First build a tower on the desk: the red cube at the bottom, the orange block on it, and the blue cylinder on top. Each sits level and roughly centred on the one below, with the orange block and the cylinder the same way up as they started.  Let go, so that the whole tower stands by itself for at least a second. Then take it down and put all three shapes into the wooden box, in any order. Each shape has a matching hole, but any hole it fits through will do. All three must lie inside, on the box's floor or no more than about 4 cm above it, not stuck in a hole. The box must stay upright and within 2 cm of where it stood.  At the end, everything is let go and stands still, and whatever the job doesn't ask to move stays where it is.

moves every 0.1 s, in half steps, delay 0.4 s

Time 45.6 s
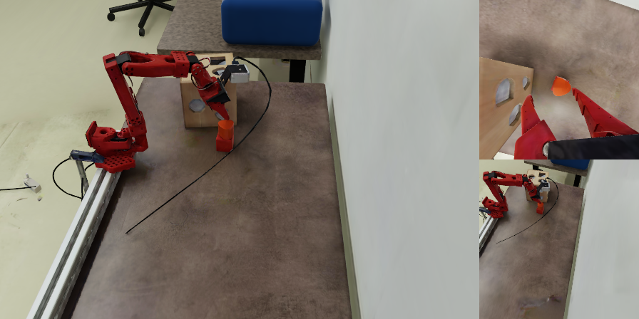C543 R491660461539591512528501404056

R501516492500506502500
R501510494
R499506496
R499504496
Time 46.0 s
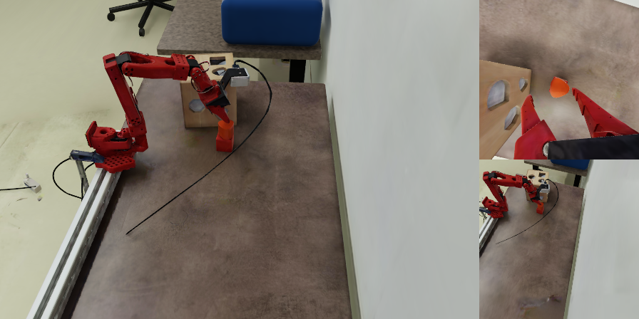C543 R491661460541591512527501404056

R499504496
R501502496
R501502496
hold
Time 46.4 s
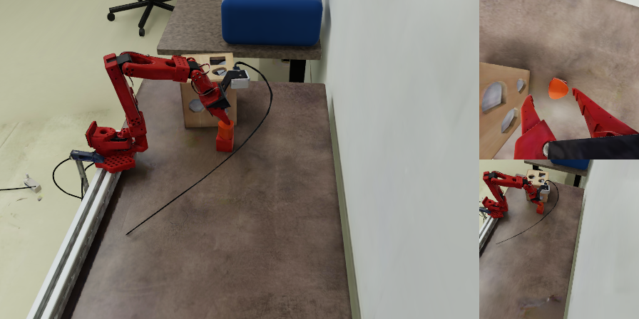C543 R491662460541591512526501404056

hold
hold
R499512496500502502500
R497522494499504504500
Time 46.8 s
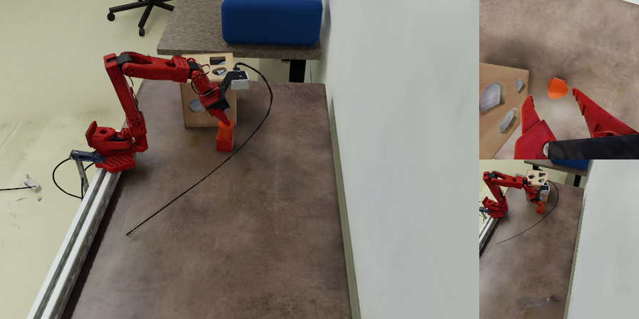C543 R491662460541591512525501403056

R496526497
R498522502500498500500
R495518505
R495514505
R497514506500496502500
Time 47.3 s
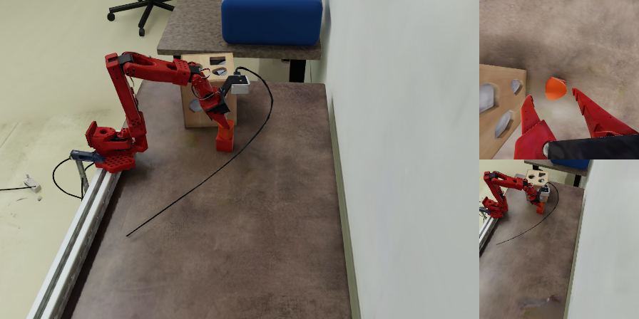C543 R491665459540591511523501403056

R499510504
R497508506500496500491
R496508512500494500491
R497506508500496502469
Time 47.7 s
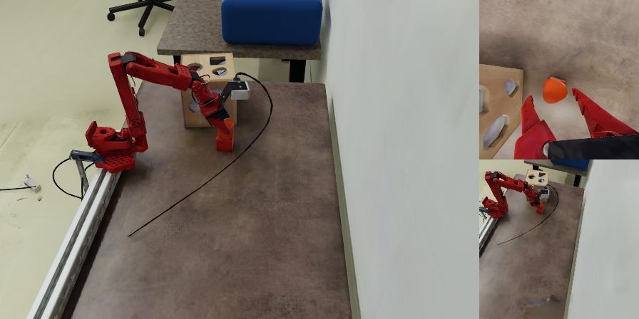C543 R491668459540591511523502403056

R497502506500496500473
R499500504500498500483
R499498504500498500488
R497500504500498500488
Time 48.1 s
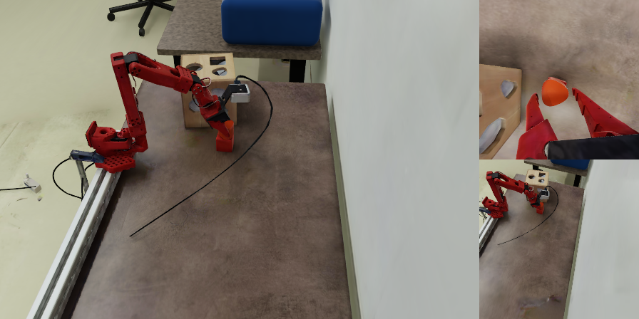C543 R491670459539591511524501403038

R499500504500498500488
hold
hold
hold
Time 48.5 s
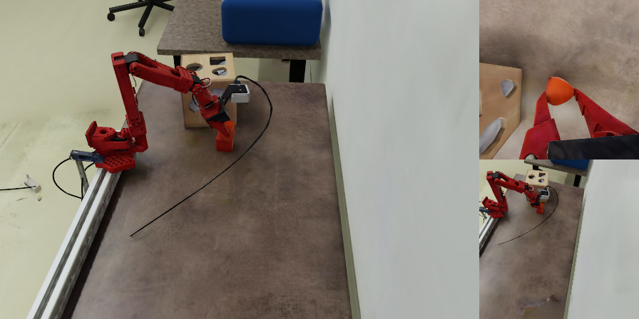C543 R491670459539591511524501403035

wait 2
R503472508501496496490
R506444515503494494490
R508424531503488490490
R510412542506482485490
R504416547504480488490
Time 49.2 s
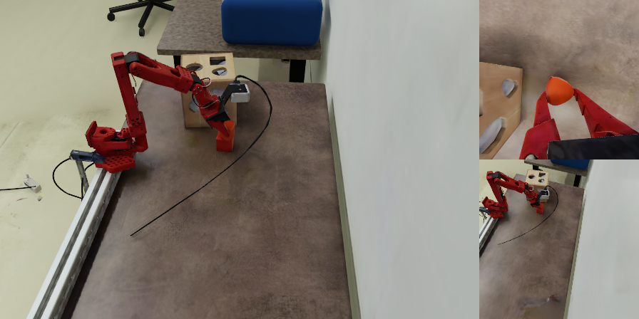C543 R490670460538592511525501403035

R502420547503480490490
R499428550506480489490
R497434552506478489490
R492456555505478491490
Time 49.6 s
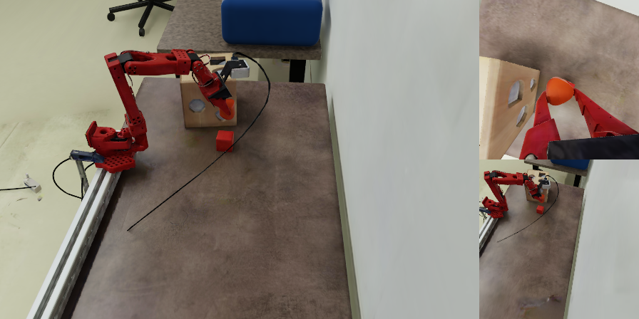C543 R491654468541589518536502407035

R493474554508480489490
R493492537505484493490
R494494529505488495490
R492496527505488495490
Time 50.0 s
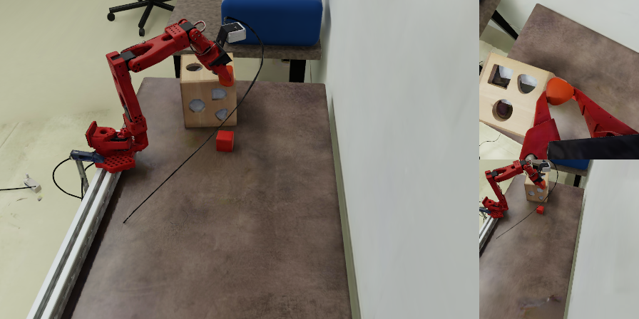C543 R491640479546584529551502414035

R495496525505490495490
R495496520503492496490
R496498518503494496490
R498496514503496496490
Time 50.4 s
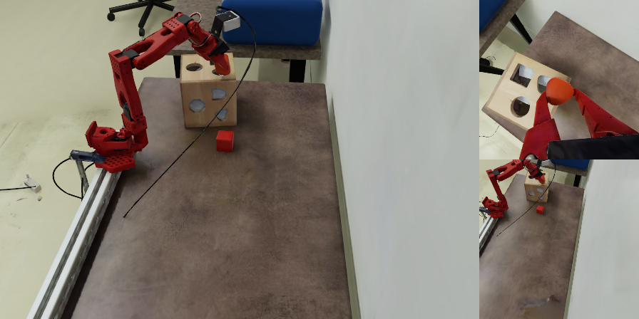C543 R488640486545582535559502420035

R499502506502496498490
R498508502
R496508501
R496508501500498500490
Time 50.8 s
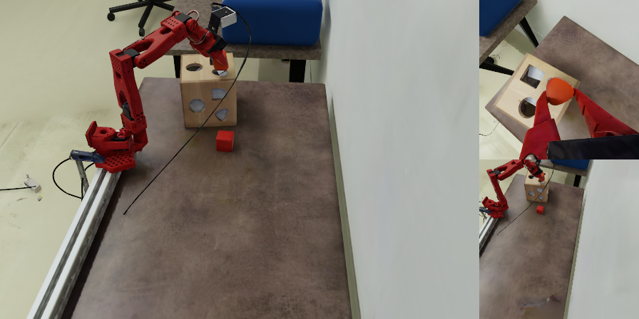C543 R487640490544581538563502422035

hold
R500494500
R500494500
R502492500
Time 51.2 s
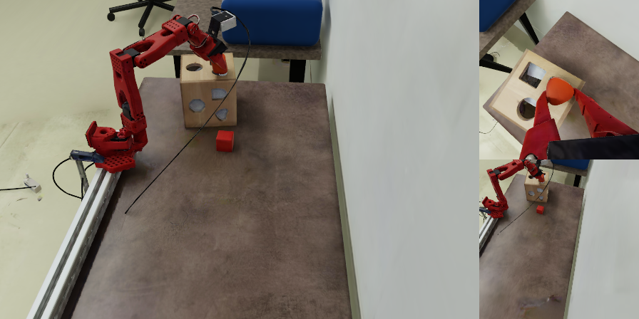C543 R487643491542582538564502423035

R502492500
R502492500
R502494498
hold
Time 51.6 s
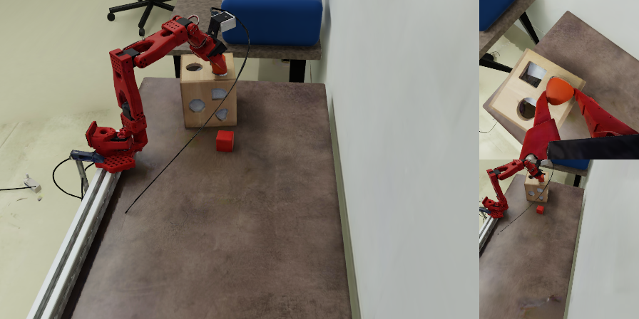C543 R487643491543582538564502423035

hold
hold
hold
R501498504501496496490
R505496509501494494490
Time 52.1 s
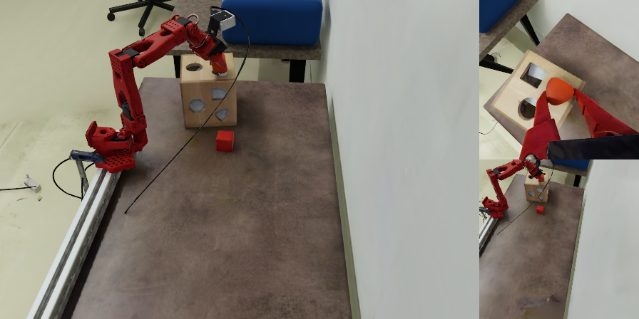C543 R487642491543582538564502423035

R501508506
R496520501498498502490
R493520493
R491512489
R495504491
R500506498488500511490
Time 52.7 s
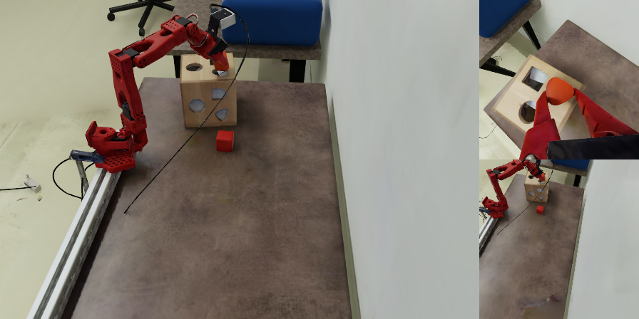C543 R487643491544580540565502424035

R502510500479500523490
R503516505477498523490
R503520506479498521490
R502514502486500514490
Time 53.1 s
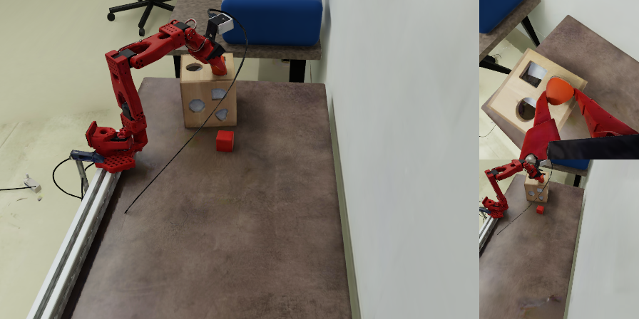C543 R487643491542582538565502424035

R500512500493498507490
R498510498495498503490
R496510497495500505490
R496510497495500505490
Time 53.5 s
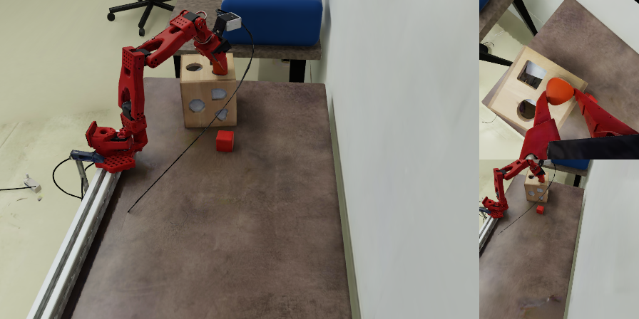C543 R488644492534589530565501424035

R498510498
R498510498
R498506498
hold
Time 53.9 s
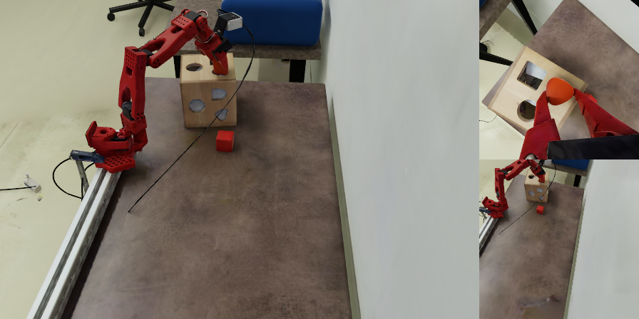C543 R488644492534589530565501424035

hold
R500490500
R500480500
R498480500510498489490
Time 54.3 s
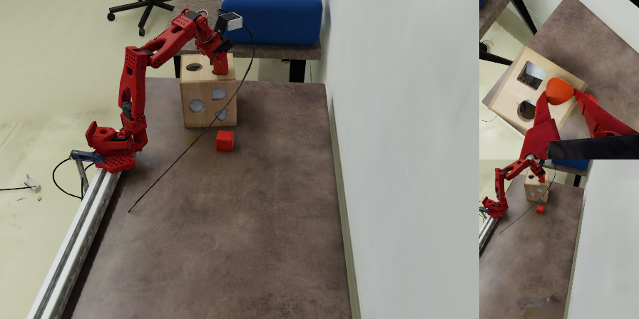C543 R488644492534589529565501424035

R496478501521496477490
R492480497524498475490
R494478497524498473490
R496488499517498482490
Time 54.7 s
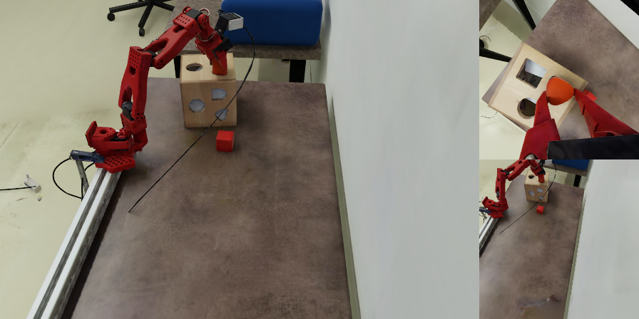C543 R487644491533590529565501424035

R500496502509500491490
R502496502505500495490
R500494502
R500494502
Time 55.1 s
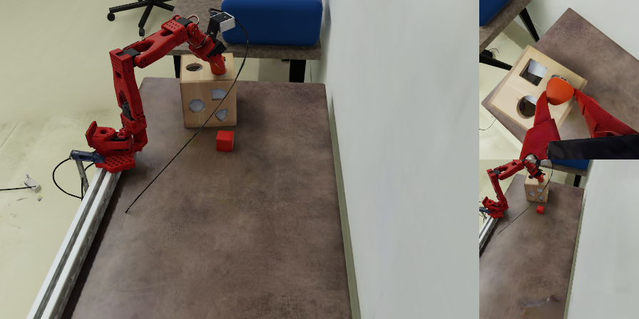C543 R486644490543582538566501425035

R500494502
R500494502
R500494502
R500494500
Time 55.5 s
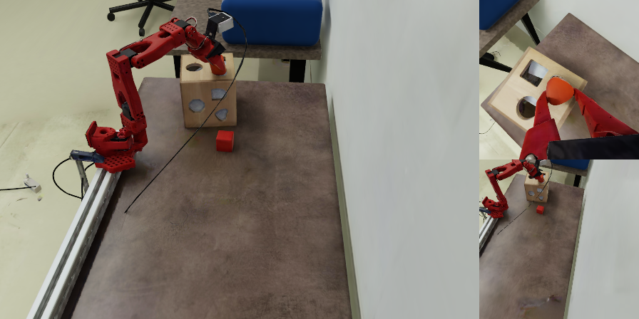C543 R486644491544581539566501425035

R500494500
hold
R500496502
hold
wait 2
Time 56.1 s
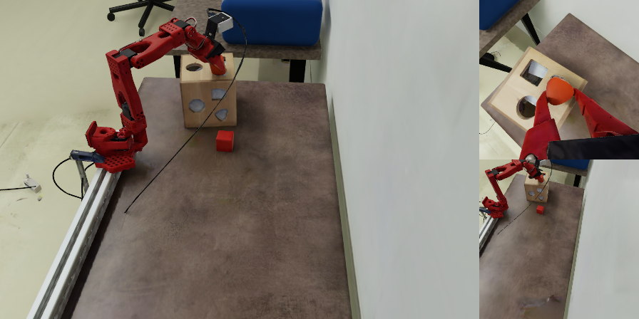C543 R486643491544581540566501425035

hold
R503496505502502502490
R507494507501506504490
R505504505501504504490
R500520500
R495518495
R493514491500504502490
R495510491
R501506496490504511490
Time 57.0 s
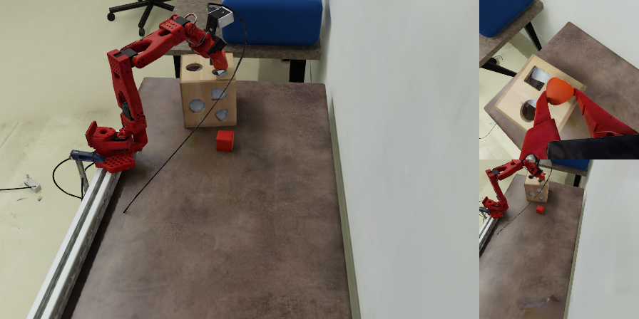C543 R487642492545580541566501425035

R502510500479504523490
R505512505479502523490
R505518505481502522490
R504512503488502515490
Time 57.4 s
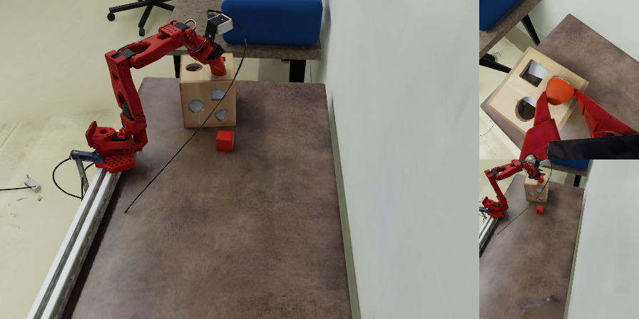C543 R486644491543581539566501425035

R502512502495502507490
R500512498497504506490
R498510498497502506490
R500508498
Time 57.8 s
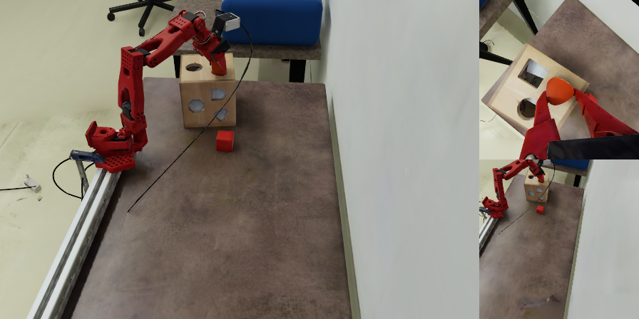C543 R487644492534589530566501425035

R498510498497502504490
R498510498
R500506498
R498506498
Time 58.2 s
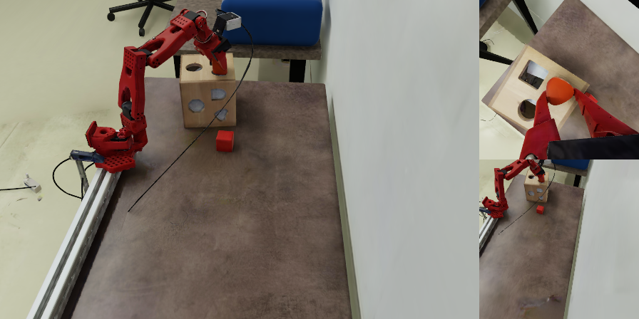C543 R487644492534589530566501424035

R498504498
hold
hold
R500490500
R500478500
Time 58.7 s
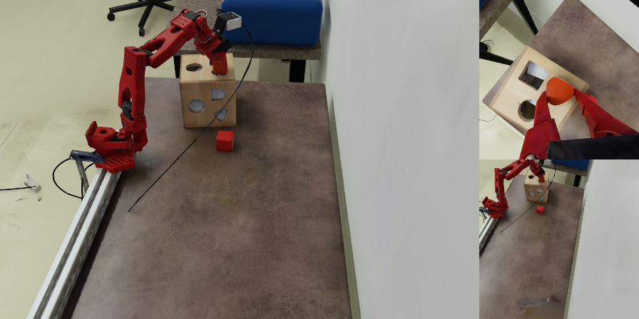C543 R487644492534589530565501424035

R500478498509502491490
R501478494521502481490
R499480490523502477490
R499478490524502475490
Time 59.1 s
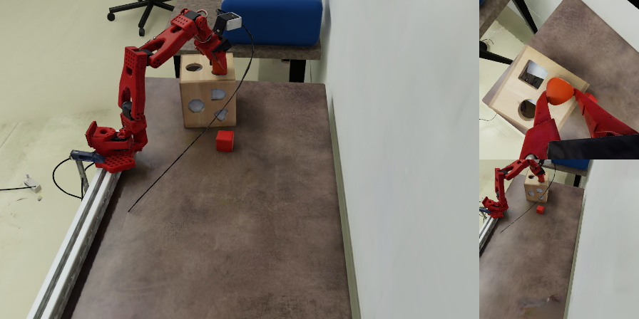C543 R487644492531591528565501424035

R501484496517500482490
R500492500509500491490
R502494502505500495490
R504488501505500495490
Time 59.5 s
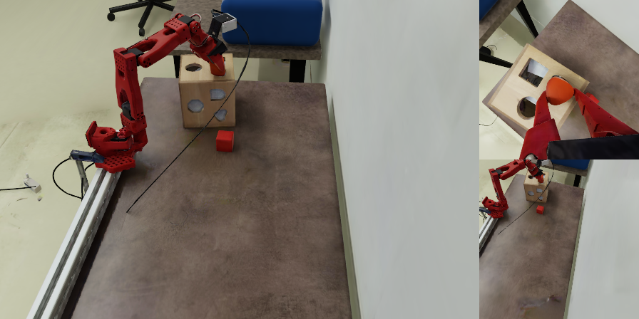C543 R485644490541584537565502424035

R502486502505500495490
R502484502505500495490
R502486502505500495490
R502486502505500495490
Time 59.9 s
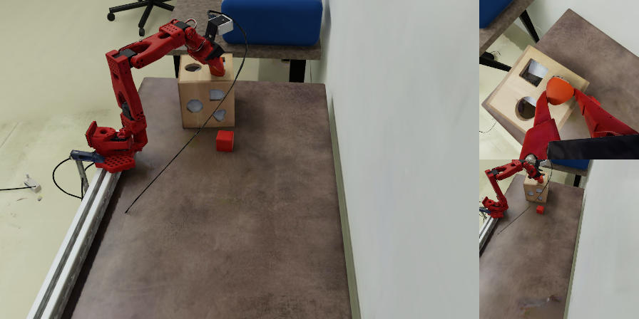C543 R485645490542582538565502424035

R502488502
R502490500
R502494500
hold
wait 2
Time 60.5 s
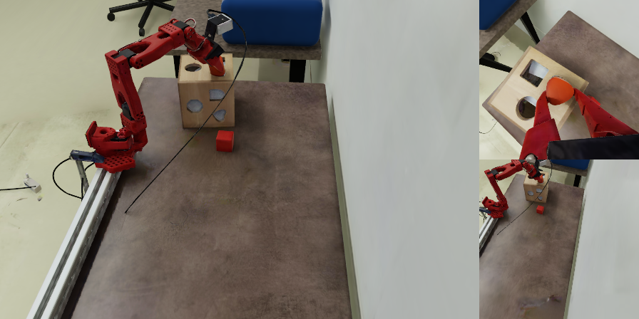C543 R485644490543581539565502424035

R502494502500502502490
R506492503
R506502503
R500520500500502502490
R497520494
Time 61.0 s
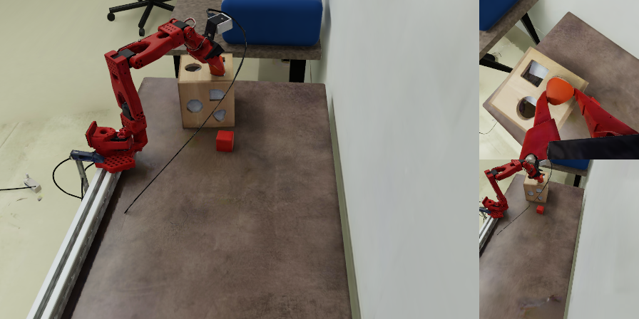C543 R485643491544580540565503424035

R493514489
R495506491
R500506498490500511490
R504510501479500523490
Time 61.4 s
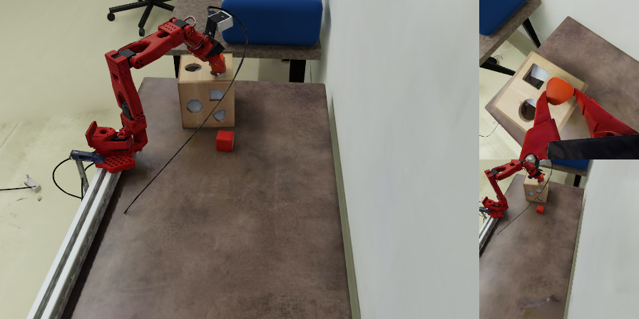C543 R485645490544581540564503423035

R503512506479500523490
R501516508481498520490
R499514506486498514490
R500512502493500507490
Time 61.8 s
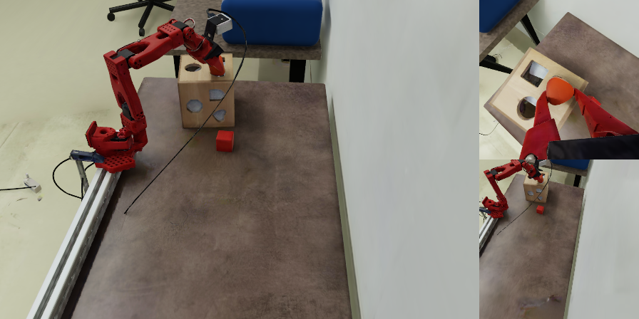C543 R486644490539585535564503423035

R498510498495500505490
R498510498
R498510498
R498512498
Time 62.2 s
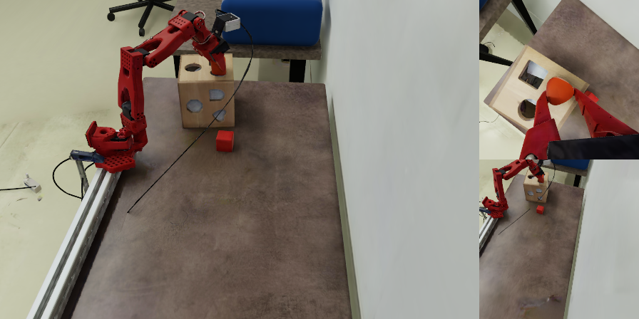C543 R486644491534589530563502423035

R498510498
R500506498
R498504500
R498504500
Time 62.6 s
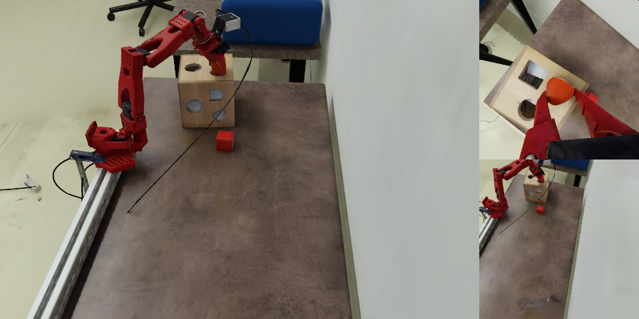C543 R486644491534589530563502423035

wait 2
R500490500
R500478500
R498478518505490491490
R495482536513478480490
R492482541515476478490
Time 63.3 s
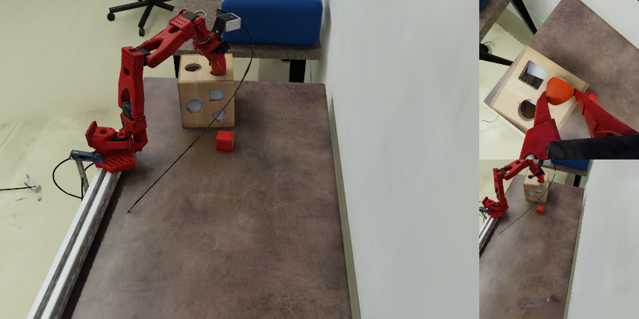C543 R486644491532591528563502423035

R491484537513478482490
R494486527510484485490
R497486524508486487490
R497488522508488487490
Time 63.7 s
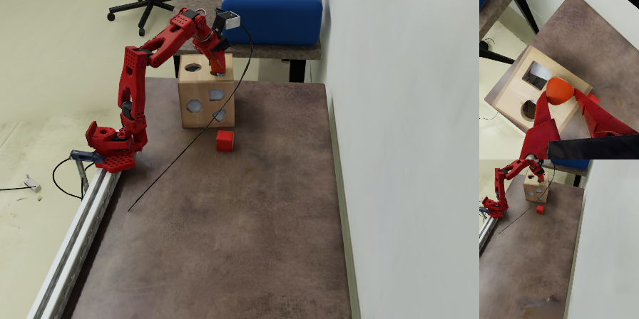C543 R485644495534588533569501427035

R497486520510488487490
R496488518508490489490
R495488520508490489490
R498488516505490491490
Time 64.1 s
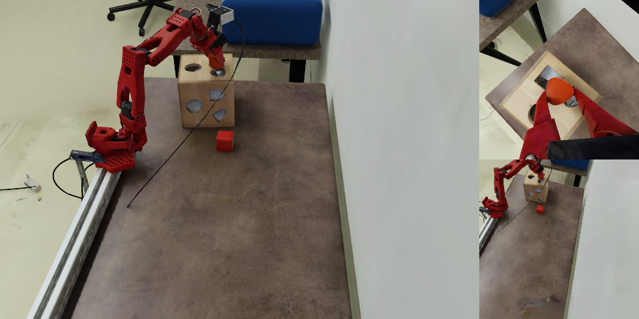C543 R485643500536585539574499433035

R501488508505494491490
R499492504507496491490
R499488504507496491490
R498490502503496496490
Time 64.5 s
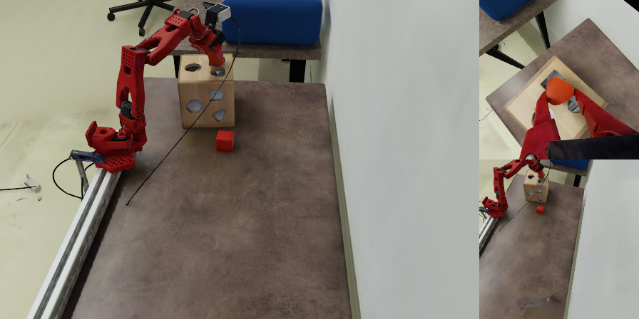C543 R484644502537582543578498437035

R502482502505498495490
R502484502505498495490
R501484504505498493490
R502486502505498495490
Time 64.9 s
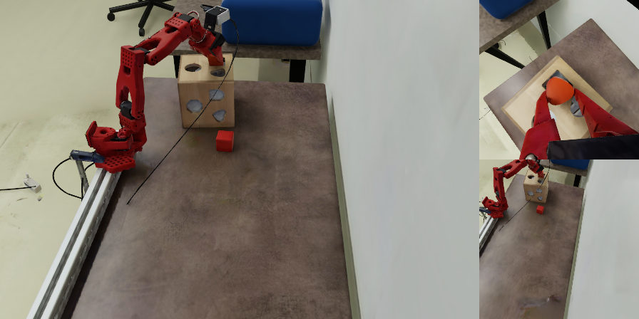C543 R484646503537582543578497438035

R500490500
R500494500
hold
hold
hold
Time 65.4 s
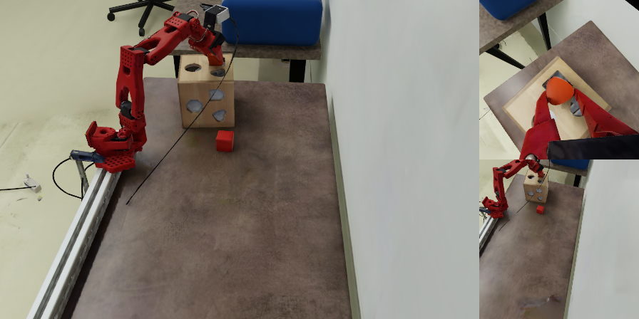C543 R484644503538581544579497438035

R503496505501506504490
R507492507503512508490
R505502505503508505490
R502520502
R497520494
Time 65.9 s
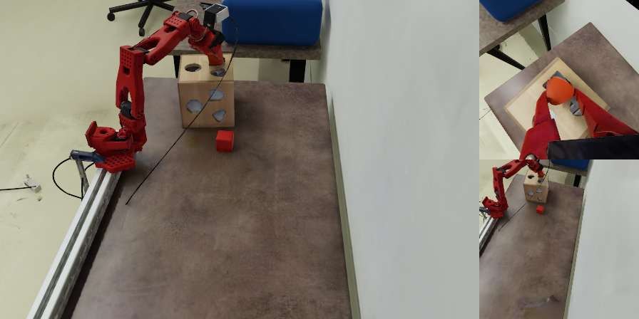C543 R485641504540579547578497438035

R497512490
R497504492
R500504500497502506490
R502508502493504509490
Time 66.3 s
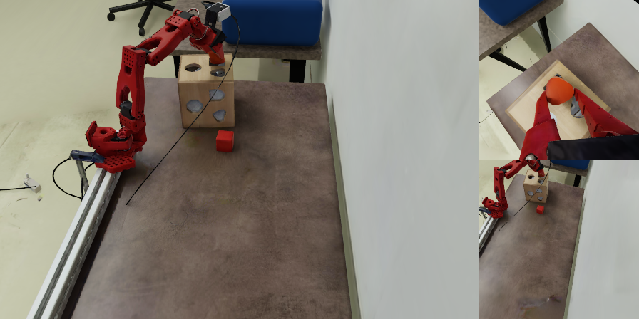C543 R484645503538581544577498437035

R503510505490502511490
R501520506488502513490
R501512506493502507490
R502506502
